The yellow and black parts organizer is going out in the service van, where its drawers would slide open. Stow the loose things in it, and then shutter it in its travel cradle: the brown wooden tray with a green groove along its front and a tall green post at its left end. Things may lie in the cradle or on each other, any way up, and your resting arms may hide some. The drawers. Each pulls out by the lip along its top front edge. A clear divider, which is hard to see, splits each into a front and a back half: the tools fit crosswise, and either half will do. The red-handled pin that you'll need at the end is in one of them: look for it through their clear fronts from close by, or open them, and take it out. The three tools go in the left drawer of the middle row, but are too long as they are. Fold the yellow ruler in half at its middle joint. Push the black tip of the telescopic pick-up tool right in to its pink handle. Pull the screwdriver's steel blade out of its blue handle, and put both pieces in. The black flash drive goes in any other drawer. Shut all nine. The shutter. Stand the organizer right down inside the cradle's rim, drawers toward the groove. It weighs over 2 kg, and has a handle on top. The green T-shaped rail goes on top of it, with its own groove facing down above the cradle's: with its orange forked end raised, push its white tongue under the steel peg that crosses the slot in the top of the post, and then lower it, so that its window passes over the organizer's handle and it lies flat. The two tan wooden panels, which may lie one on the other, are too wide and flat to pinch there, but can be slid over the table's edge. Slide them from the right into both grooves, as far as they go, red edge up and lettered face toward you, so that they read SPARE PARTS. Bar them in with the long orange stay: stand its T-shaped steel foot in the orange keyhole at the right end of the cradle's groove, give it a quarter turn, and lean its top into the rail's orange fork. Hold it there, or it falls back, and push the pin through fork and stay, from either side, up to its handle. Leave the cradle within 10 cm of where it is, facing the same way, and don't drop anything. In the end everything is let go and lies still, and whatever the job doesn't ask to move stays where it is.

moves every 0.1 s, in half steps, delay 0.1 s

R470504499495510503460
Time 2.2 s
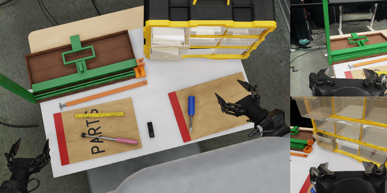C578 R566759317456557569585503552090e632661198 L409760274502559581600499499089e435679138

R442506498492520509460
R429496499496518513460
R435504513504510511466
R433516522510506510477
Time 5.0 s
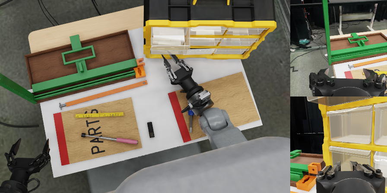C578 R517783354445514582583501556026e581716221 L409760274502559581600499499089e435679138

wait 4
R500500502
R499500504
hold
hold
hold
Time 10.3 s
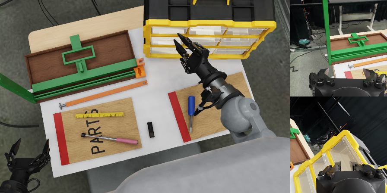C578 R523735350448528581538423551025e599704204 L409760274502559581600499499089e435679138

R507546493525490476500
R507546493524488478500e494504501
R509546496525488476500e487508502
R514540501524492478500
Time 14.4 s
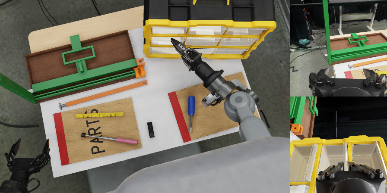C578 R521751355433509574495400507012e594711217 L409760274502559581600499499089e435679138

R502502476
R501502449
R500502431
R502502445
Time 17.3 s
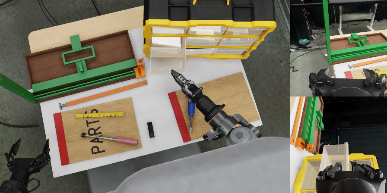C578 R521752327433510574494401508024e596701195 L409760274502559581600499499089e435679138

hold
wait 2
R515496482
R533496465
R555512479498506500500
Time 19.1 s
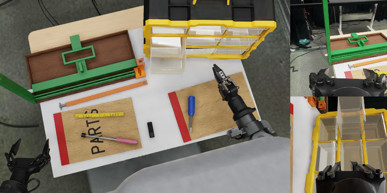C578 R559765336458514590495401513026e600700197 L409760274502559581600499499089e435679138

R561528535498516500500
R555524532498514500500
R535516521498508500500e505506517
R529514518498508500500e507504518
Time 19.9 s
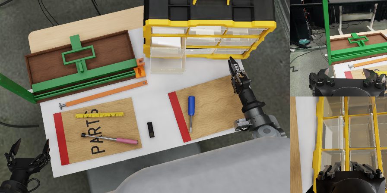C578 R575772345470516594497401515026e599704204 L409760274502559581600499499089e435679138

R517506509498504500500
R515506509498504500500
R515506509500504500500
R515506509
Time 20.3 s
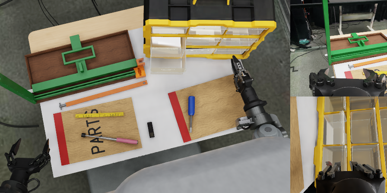C578 R578774347472516595497401516026e599704205 L409760274502559581600499499089e435679138

R515504509500504500500
R509502506
R504500503
hold
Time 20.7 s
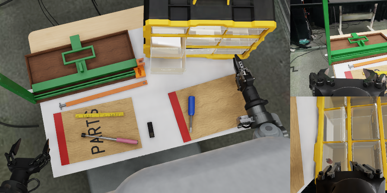C578 R579774348474516595497401516026e598705206 L409760274502559581600499499089e435679138

hold
R499504516
R496504532
R494502535
R493502529
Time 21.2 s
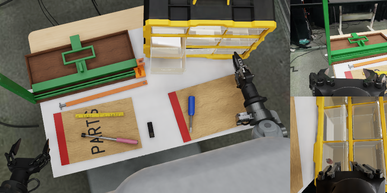C578 R579775351474516595497401516026e598706208 L409760274502559581600499499089e435679138

R494504519
R496502513
R498498510500500500474
R499496506500500498474
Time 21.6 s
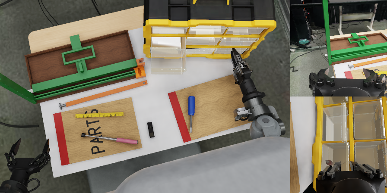C578 R578776355474517595497401516021e597708211 L409760274502559581600499499089e435679138

R500498502500500498484
R500502500500500500490
R500502500500500500490
R500502500500500500490
R500502488
R500500476
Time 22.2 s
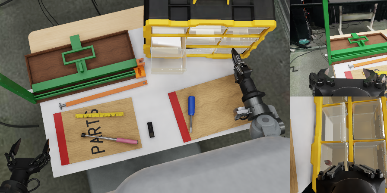C578 R578775355475516595497401516011e597707211 L409760274502559581600499499089e435679138

R499502449
R498502431
R500502445
R499502449e514478470
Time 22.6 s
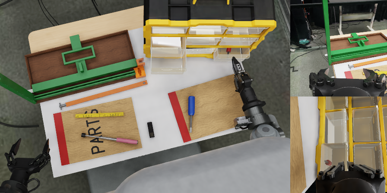C578 R578775346475516595497401516011e598705205 L409760274502559581600499499089e435679138

R497502447e516476470
R498502445
R498502467
R499502473
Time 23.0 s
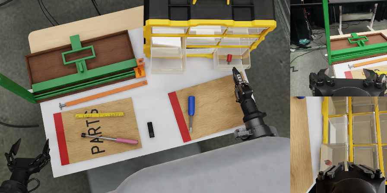C578 R578775337475516595497401516011e599701200 L409760274502559581600499499089e435679138

R499502471
R497502469
R498502475
R498502479
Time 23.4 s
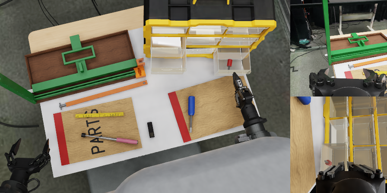C578 R578775332475516595497401516011e599700197 L409760274502559581600499499089e435679138

R499502482
R499502482
R497502481
R499502484e509490496
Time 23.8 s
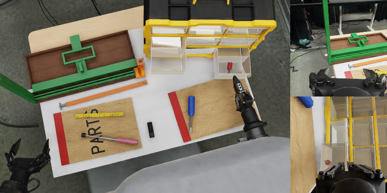C578 R578775329475516595497401516011e600698195 L409760274502559581600499499089e435679138

R498502489e511492498
R497502493
R499502496
hold
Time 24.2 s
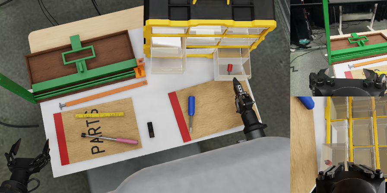C578 R578775328475516595497401516011e601698195 L409760274502559581600499499089e435679138

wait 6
R498500500500500500517
R498500500500500500517
R498500500500500500514
hold
hold
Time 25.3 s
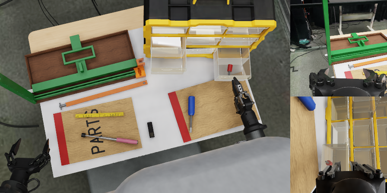C578 R578776327474516595497401516026e601697194 L409760274502559581600499499089e435679138

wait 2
R508496479
R514492456
R514486458492492488500
R509474473484482477500
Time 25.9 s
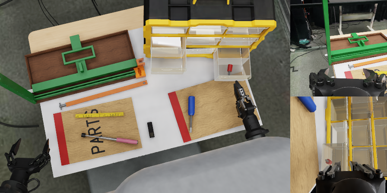C578 R579775322474518595495402517026e603694192 L409760274502559581600499499089e435679138

R510458488485478473500
R510458488485478473500
R508462487483478472500
R506462489483478472500
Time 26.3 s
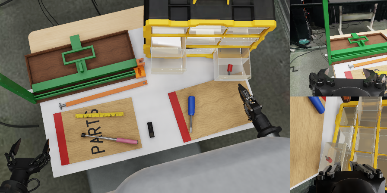C578 R580770319467532589477406526026e613682188 L409760274502559581600499499089e435679138

R503466494484476475500
R501470496484476475500e565424532
R503478505483476472500e562432542
R498482510483476472500
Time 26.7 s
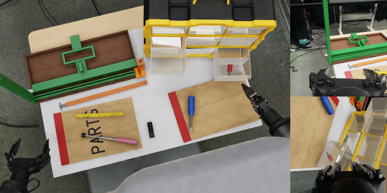C578 R582764318462553576453418533026e626666192 L409760274502559581600499499089e435679138

R497484518484478475500
R495488517484478475500
R496490520484476475500
R494490521484476475500
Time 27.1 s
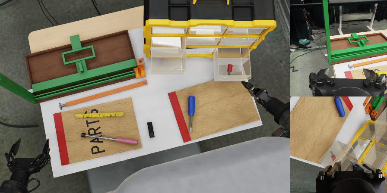C578 R582763320463567564436432535026e634658200 L409760274502559581600499499089e435679138

R496488524485478473500
R494488523484476475500
R491490525484476475500
R495494530485478473500
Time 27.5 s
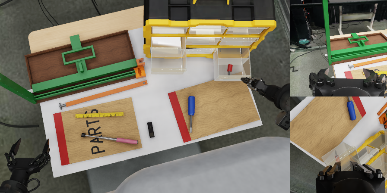C578 R582762323469583547418452531026e641652216 L409760274502559581600499499089e435679138

R487496536484476475500
R488502543484476475500
R491510549485476473500
R491514551485474473500
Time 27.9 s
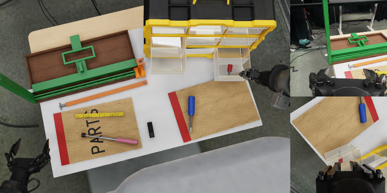C578 R581764328480593531407472523026e644645241 L409760274502559581600499499089e435679138

R495516552487476473500
R502514547489478474500
R502514533488478477500
R499510516492488488500
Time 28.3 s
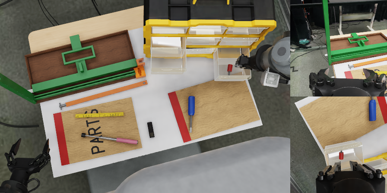C578 R579767336491598520401488512026e635626277 L409760274502559581600499499089e435679138

R499508516496492491500
R499510514496494491500e470494541
R499508518496492491500
R499508514496494491500
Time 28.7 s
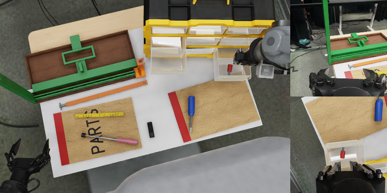C578 R579768339497599515400495507026e628623288 L409760274502559581600499499089e435679138

R499508516496494491500
R497506516495494493500
R499506516495494493500
R500504510497496495500
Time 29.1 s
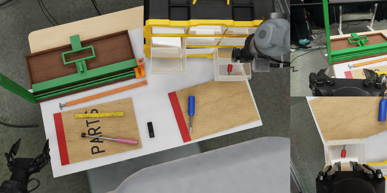C578 R579770342501599512400501503026e623622294 L409760274502559581600499499089e435679138

R499502506
hold
hold
hold
